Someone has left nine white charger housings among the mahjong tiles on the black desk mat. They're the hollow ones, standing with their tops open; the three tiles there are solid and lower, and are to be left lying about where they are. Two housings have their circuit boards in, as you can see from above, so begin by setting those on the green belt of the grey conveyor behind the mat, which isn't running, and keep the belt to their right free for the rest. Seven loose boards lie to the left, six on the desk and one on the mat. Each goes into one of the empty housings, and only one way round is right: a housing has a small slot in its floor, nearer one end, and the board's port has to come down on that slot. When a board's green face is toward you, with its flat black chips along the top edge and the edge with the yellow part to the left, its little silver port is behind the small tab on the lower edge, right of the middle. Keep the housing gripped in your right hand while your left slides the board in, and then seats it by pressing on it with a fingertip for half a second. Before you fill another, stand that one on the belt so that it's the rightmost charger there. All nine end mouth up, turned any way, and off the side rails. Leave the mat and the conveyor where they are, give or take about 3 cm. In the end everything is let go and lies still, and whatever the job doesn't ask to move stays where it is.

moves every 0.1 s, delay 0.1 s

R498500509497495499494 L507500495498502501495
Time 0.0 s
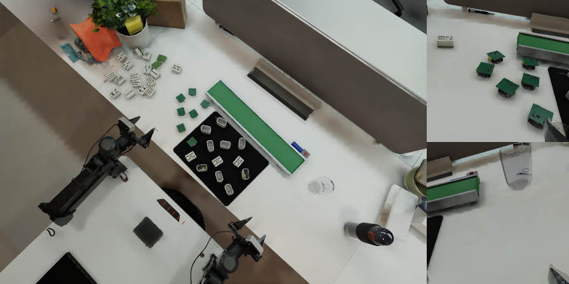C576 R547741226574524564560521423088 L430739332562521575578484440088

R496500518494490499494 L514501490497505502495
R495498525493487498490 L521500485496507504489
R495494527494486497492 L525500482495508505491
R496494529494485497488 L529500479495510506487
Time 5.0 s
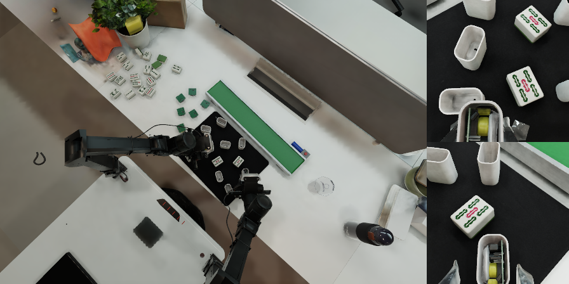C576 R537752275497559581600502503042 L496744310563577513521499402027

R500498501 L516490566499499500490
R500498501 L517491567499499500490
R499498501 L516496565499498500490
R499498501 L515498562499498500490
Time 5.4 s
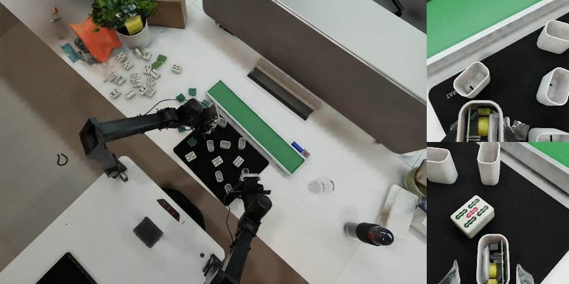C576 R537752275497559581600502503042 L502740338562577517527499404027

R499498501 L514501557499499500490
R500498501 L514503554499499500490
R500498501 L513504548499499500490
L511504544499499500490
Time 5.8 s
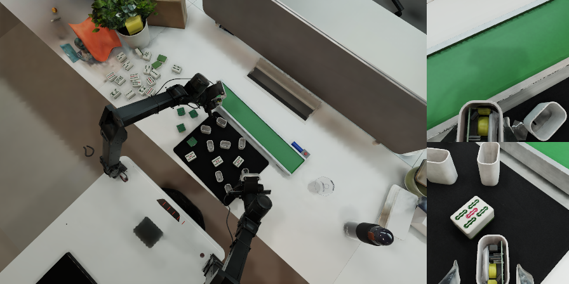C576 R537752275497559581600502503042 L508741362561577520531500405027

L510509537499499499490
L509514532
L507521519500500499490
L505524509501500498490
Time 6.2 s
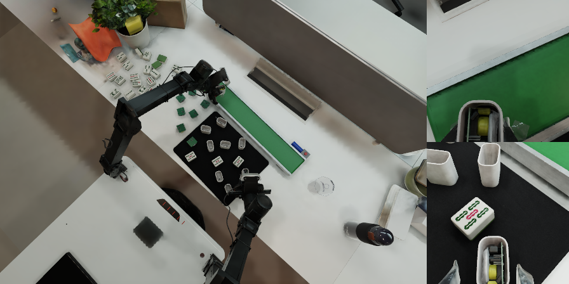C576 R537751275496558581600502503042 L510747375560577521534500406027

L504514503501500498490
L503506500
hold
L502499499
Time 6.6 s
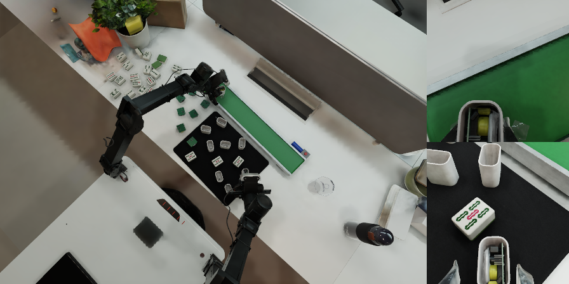C576 R537751275496558581600502503042 L511751376560577522534500406027

L502497500
L502497500
L502497500
L502497499
L502497499
L501498499
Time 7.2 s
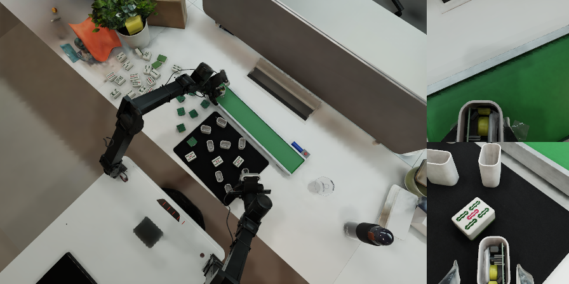C576 R537751275496558581600502503042 L511751376561576522534500406027

L501498499
L501498499
L501498499
L501498499
L501498499
L501498499
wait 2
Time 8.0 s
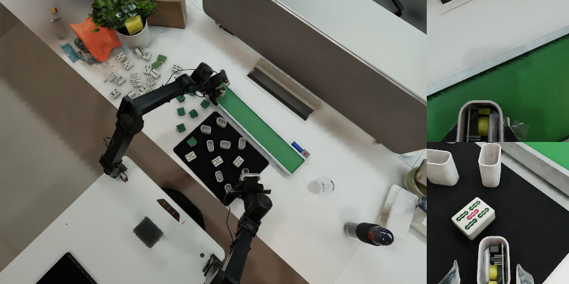C576 R537751275496558581600502503042 L511751376561576522534500406027

hold
R501506502501498500500 L501505501
R502511504502497499500 L502512503500499500490
R504517506501499499500 L501511501
R506519507500502499500 L499511499499500501490
R504519508 L499508498499500502526
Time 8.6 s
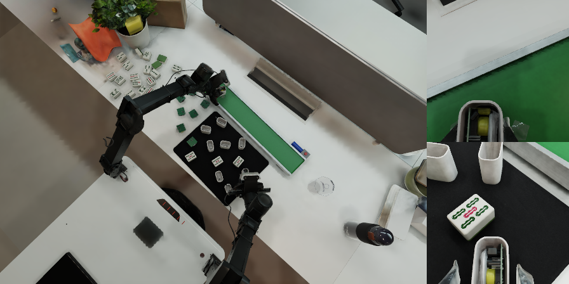C576 R538757277494558581600502505042 L512753376562575522534500406027

R504518508 L499506500499500501526
R500512505500501499473 L499506500499500501517
R499506501500500500473 L499506500
R500502500500501500486 L497494498
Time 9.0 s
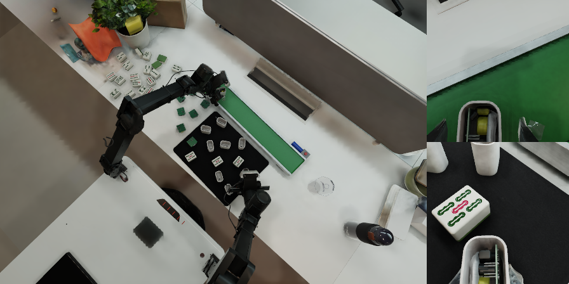C576 R538762279495558581600501506026 L512753375562575522534500406051

R500502499500501500490 L495482496499501502500
R501490499500501500490 L490466494
R501478498499502501490 L488454495500500502500
R499469515499504501490 L478459489498498506500
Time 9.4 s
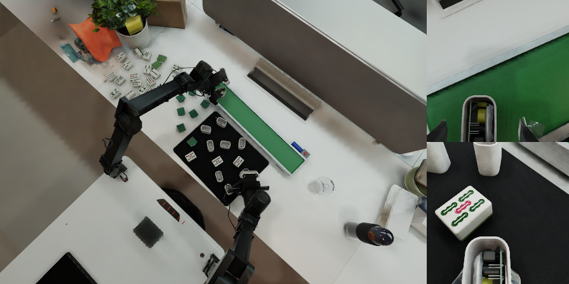C576 R538758278495558581600502505026 L510741374562576521534499406051

R497468531499505500490 L468470482496497510500
R492478552500507500490 L457495470493496514500
R492487565501509500490 L452512463492496516500
R491495566500510501490 L450527459491496518500
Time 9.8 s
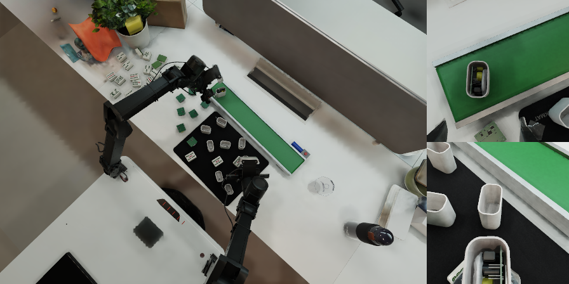C576 R534748298499558582600501501026 L496733364551584519537498407051

R493495562500510501490 L450533459492497519500
R494495556500509501490 L448534458493497519500
R494495552500508501490 L446534456493497520500
R496495548500508500490 L447533456494497520500
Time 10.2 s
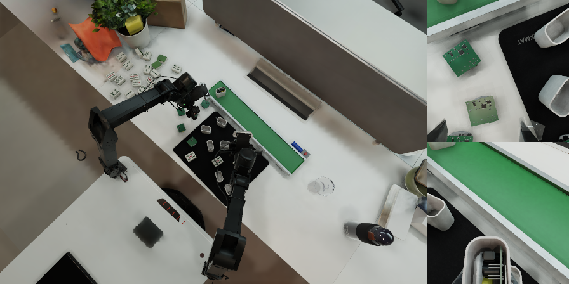C576 R530746321505557582600502493026 L477744347530595511540498408051

R496494546501508500490 L448532458495498520500
R496495542500507500490 L459525469496498516500
R496496539500506500490 L469519478497498513500
R497496534500506500490 L484511489499499507500
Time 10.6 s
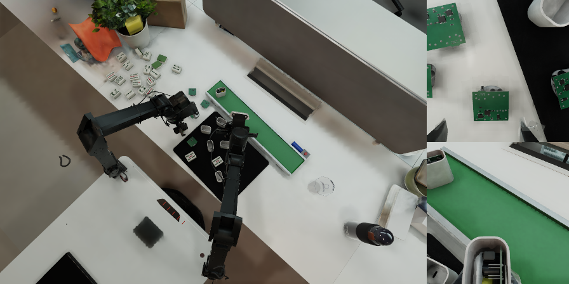C576 R527744339510557582599501487026 L463753334513599506542500409051

R498497531500506500490 L493505495499500503500
R498497528500506500490 L497502499
R498497525500505500490 L496503499
R499498522500505500490 L495503498
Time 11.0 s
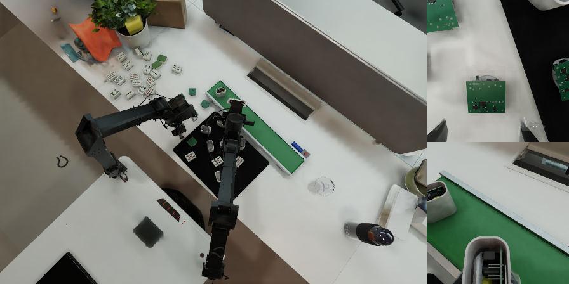C576 R525743351513556582598502483026 L462753333512599506541500409051

R500498519500504500490 L495503498
R500504515500504500490 L495503498
R500509513499504500490 L495504498
R500517510499502499490 L495504498
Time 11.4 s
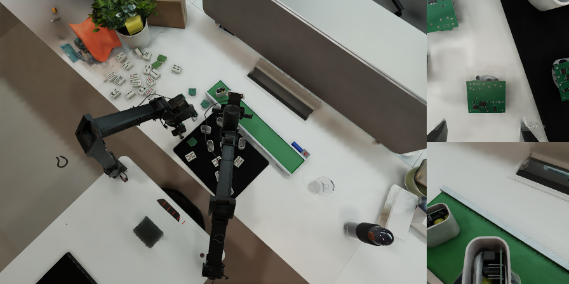C576 R524744359515556581598502480026 L462753333512599506541500409051

R500522506 L496503499
R501513503500501500490 L496503499
R502503502500501500490 L496503499
R502497501 L496502499
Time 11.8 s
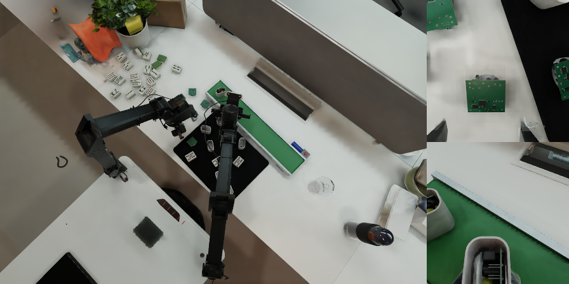C576 R524751359515559579598502480026 L462753333512599506541500409051

R502497501 L496503499
R502498501 L496503499
R502497501 L496502499
R502498501 L496502499
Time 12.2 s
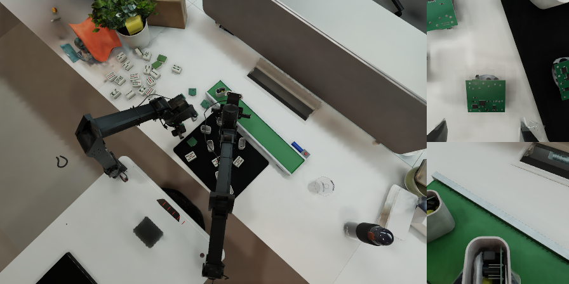C576 R524751359515559579598502480027 L462753333512599506541500409051

R502498501 L496503499
R502498501 L496503499
R502498501 L496503499
R502498501 L497502499
R502498501 L496502499
R502498501 L497502499
R502498501 L498502499
R502498501 L498502499
R501498500 L497502499
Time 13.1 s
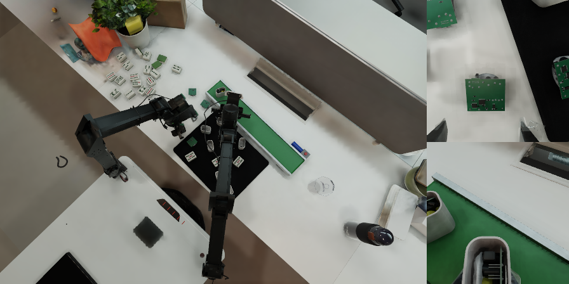C576 R524750360515559579598502480027 L462753333511599505541500409051

L497502499
L498502499
R501496501 L498502499
R501496501 L497502500
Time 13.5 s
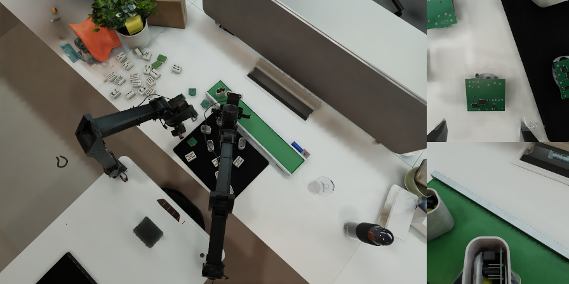C576 R524751359515559579598502480027 L462753333511599505541500409051

R502503502502502499490 L497502500
R503511502502504499490 L498502499
R500509501501502500490 L498502499
R497503501 L497502499
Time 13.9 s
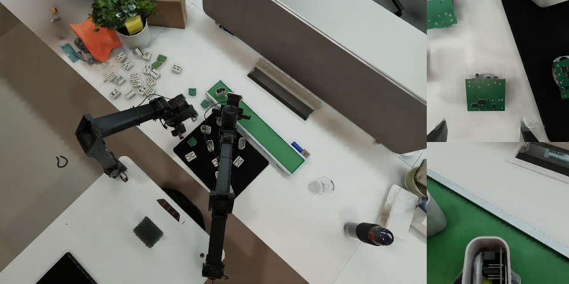C576 R525754360518558579597501478027 L462753333511599505541500409051

R497500501500499500526 L497502500
R498500500499499500526 L498502499
R498501499499499500516 L498502499
R498504499 L497502499
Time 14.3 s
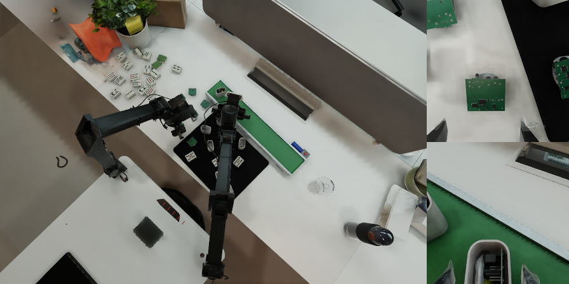C576 R524753360518557580597501478051 L462753333511599505541500409051

R496494492 L498509500
R495482485497499500500 L500517501500500501500
R494473474492491495500 L500522502
R493469465487484491500 L500523502
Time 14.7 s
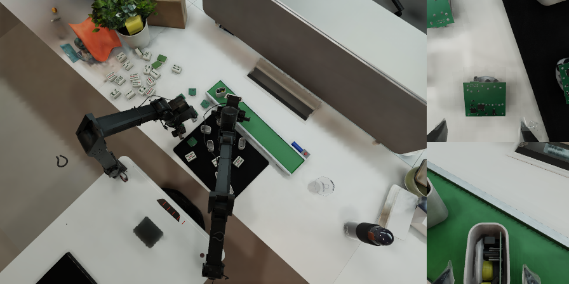C576 R523749355516561578598499481051 L462758333511599505541500409051

R495485457480477487500 L500522502
R498502453476473486500 L499522502
R500511450475470487505 L498515500500500501475
R498510449476468489505 L497507499500500502475
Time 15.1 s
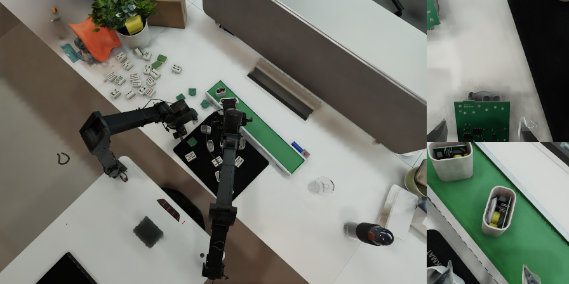C576 R523745339505577564597482514053 L462765333511599505542500409041

R497505448479465493500 L497503500499500501486
R496503446481463496500 L497503500499500501490
R496502439483459501500 L496489498499500502490
R495502433485455505500 L495475497499500503490
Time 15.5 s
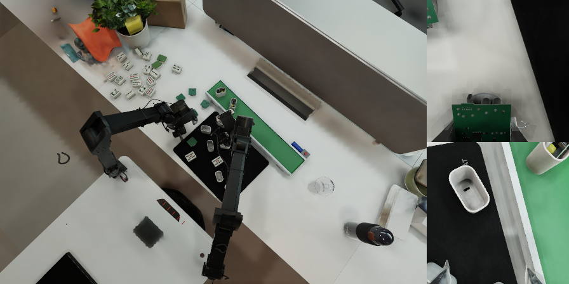C576 R523746320486590542580485559055 L461764333511599505542500409038

R494502429491454511506 L496465498
R493502426495454516506 L497465499
R493500429503458520500 L496480499
R492498431509462523500 L497493499500500501490
